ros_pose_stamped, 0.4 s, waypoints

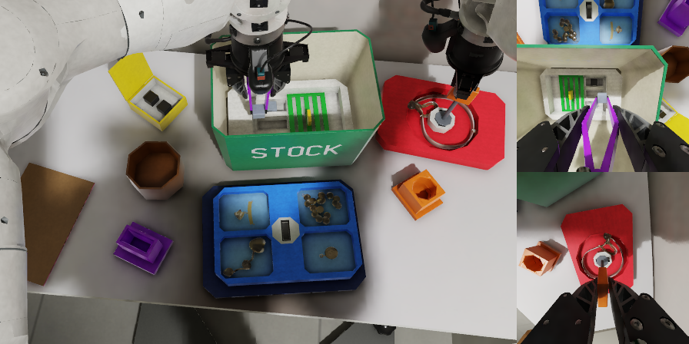R 555 -296 117, -5 -15 -99, 96 -30 0, 13. L 507 50 151, -1 0 -100, -16 99 1, 39. Camera 88 12 787, 39 4 -92, 9 -100 0
right_pose: {position: {x: 0.5554, y: -0.2965, z: 0.1173}, orientation: {x: 0.802, y: 0.591, z: -0.065, w: 0.048}}
right_gripper: {position: 0.0129}
left_pose: {position: {x: 0.5074, y: 0.0503, z: 0.1505}, orientation: {x: 0.080, y: -0.997, z: -0.002, w: 0.007}}
left_gripper: {position: 0.0388}

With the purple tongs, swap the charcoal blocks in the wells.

right_pose: {position: {x: 0.5553, y: -0.2965, z: 0.1173}, orientation: {x: 0.803, y: 0.591, z: -0.066, w: 0.048}}
right_gripper: {position: 0.0000}
left_pose: {position: {x: 0.4804, y: 0.1029, z: 0.2593}, orientation: {x: 0.074, y: -0.997, z: 0.000, w: 0.002}}
left_gripper: {position: 0.0331}
